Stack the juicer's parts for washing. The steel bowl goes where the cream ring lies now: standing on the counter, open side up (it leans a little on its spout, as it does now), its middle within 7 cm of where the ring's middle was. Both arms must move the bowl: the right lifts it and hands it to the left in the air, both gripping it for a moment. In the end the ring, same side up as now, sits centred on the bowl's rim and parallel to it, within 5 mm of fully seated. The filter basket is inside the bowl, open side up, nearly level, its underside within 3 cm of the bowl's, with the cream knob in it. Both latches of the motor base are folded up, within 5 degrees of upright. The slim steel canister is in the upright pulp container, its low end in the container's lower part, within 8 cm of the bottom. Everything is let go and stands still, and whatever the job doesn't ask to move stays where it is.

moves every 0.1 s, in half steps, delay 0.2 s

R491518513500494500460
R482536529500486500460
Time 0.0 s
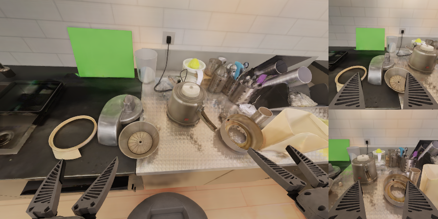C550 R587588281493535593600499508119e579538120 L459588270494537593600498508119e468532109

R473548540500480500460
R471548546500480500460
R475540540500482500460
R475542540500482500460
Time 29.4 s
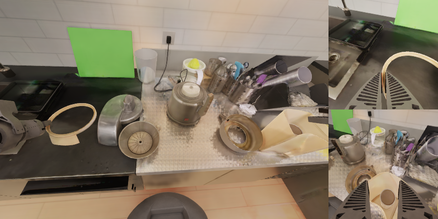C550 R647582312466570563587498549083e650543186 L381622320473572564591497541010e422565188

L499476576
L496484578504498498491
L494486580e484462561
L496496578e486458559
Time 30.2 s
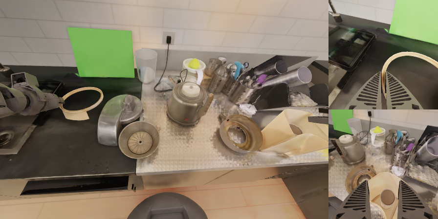C550 R647582312466570563587498549083e650543186 L381621349474572564591497542010e418553214

L502532562
L501514542
L502512532
L502522528
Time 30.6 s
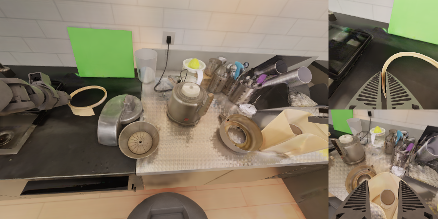C550 R647582312466570563587498549083e650543186 L381628360473572564591497542010e421549225

L504526526
L504514522
L505512514
L505514508
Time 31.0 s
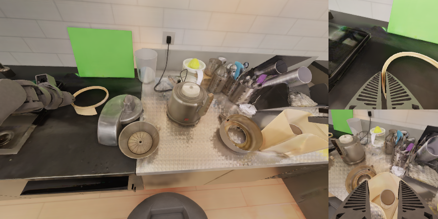C550 R647582312466570563587498549083e650543186 L380633364473572564591496542010e423546231

L504514504
L504510504
L504508506
L506508506
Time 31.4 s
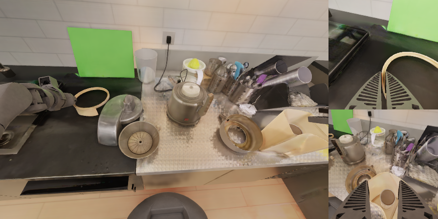C550 R647582312466570563587498549083e650543186 L380636364473572564591496542010e424545233

L506508506
L504508504
L504504504
L504500506
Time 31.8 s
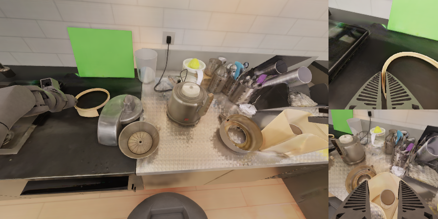C550 R647582312466570563587498549083e650543186 L381638365473572564591496542010e424545234

L504498504
L504498504
L506498504
L504500502
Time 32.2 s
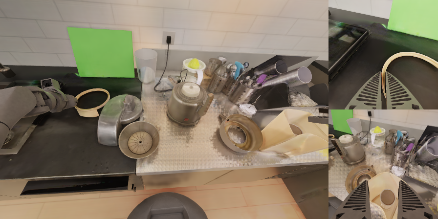C550 R647582312466570563587498549083e650543186 L381638365473571565591496542009e425545234

L504500502
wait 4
L500496500502500498540
L500494500500500498540
L498482498500500500540
L498470496500500500540
L509450491500502500540
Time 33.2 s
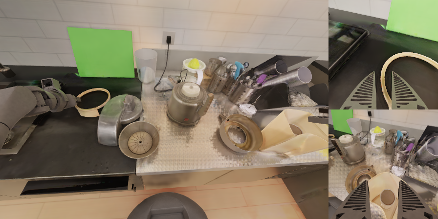C550 R647582312466570563587498549083e650543186 L382637366474571565591495541046e424545233

L523432490500504500539
L544448497502506502523
L560472502502510502511
L572486503502510500500
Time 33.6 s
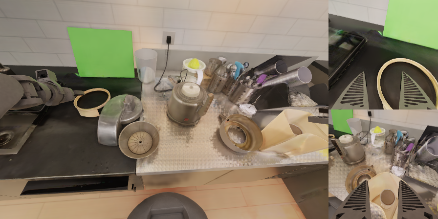C550 R647582312466570563587498549083e650543186 L385626366475570567592495539098e422548229

L542492501502506500500
L546494503502506500500
L558488506502508500500
L574484509504510500500
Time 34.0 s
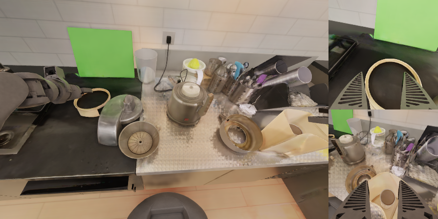C550 R647582312466570563587498549083e650543186 L396621367478568570594495534103e423552225

L546492503502506500500
L548498501502508500500
L560494504502510500500
L576492509504510500500
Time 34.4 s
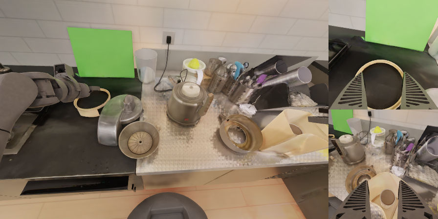C550 R647582312466570563587498549083e650543186 L407618369482566573596495528103e425555224

L546496505502506500500
L548500503502506500500
L560496508504508502500
L575496511504512502500
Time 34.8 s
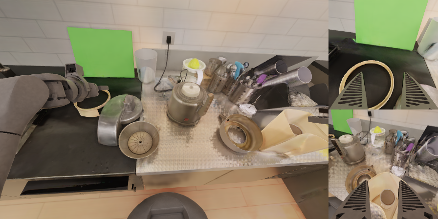C550 R647582312466570563587498549083e650543186 L418616371486564575597495522103e427557224

L542496505502506500500
L542498507502506500500e518514501
L560500508504508502500
L580502510504510500500
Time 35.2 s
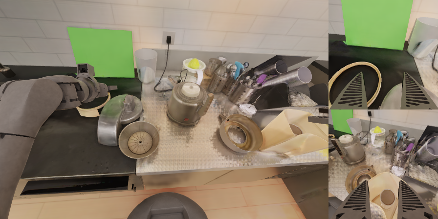C550 R647582312466570563587498549083e650543186 L429615373490562578599495516103e429559224

L548502505502506500500
L542500507502506500500
L557500510504508502500
L573498513506510502500
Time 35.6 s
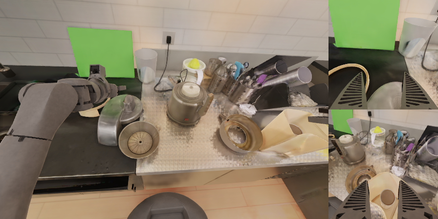C550 R647582312466570563587498549083e650543186 L441615374494560579599495511103e433561224

L544500507504506500500
L544500507502506500500
L559500510504510500500
L573498513504512500500
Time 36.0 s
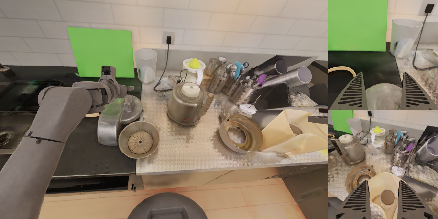C550 R647582312466570563587498549083e650543186 L452615376498558581600496505103e436563225

L539498509
L541498509502504500500
L557500510504508502500
L571500513506510502500
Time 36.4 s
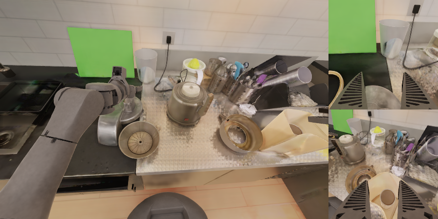C550 R647582312466570563587498549083e650543186 L464615378503556583600497499103e438563227

L539500509504506500500
L541500509502506500500
L557500510504508502500
L573498513504510500500
